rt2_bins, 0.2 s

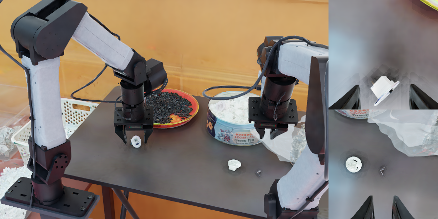R 228 -191 134, 33 6 -94, 17 -98 0, 21. L 264 152 25, 16 5 -99, 33 -94 0, 52. Camera -563 -185 648, 82 25 -51, 29 -96 0

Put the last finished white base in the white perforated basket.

0 128 128 128 128 128 128 197 128 128 129 128 128 128 118
